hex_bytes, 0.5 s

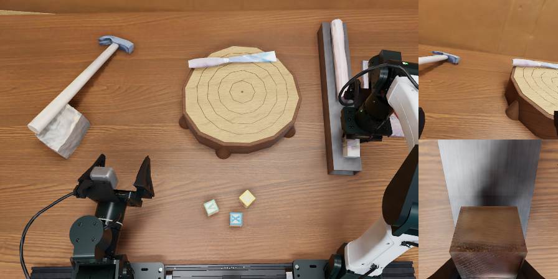R 340 806 285, -3 99 -12, 100 2 -6, 30. L -187 721 204, 13 11 99, 98 -19 -11, 98. Camera 900, -1 94 33, 100 1 0

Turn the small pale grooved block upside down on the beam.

8237FB8C3811647802D16800800800800800800000
